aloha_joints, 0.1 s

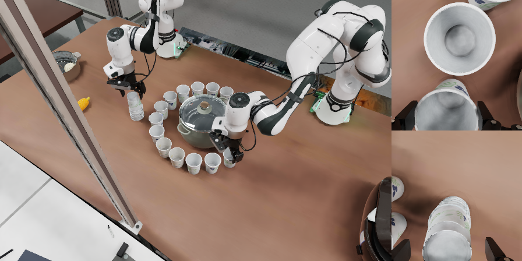R joints 53 13 -35 -124 10 134 -8, 521 -346 142, -1 -1 -100, 35 -94 1, 89. L joints -32 27 0 -113 1 140 -2, 529 210 78, 1 0 -100, -49 -87 -1, 72. Camera 1142 422 1090, -51 -33 -80, -53 85 -1
[-0.557, 0.467, 0.004, -1.965, 0.013, 2.441, -0.037, 0.80, 0.930, 0.230, -0.603, -2.172, 0.176, 2.343, -0.136, 1.00]

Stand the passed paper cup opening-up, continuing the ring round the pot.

[-0.553, 0.490, 0.000, -1.941, 0.012, 2.438, -0.037, 0.36, 0.926, 0.232, -0.598, -2.187, 0.184, 2.366, -0.143, 1.00]
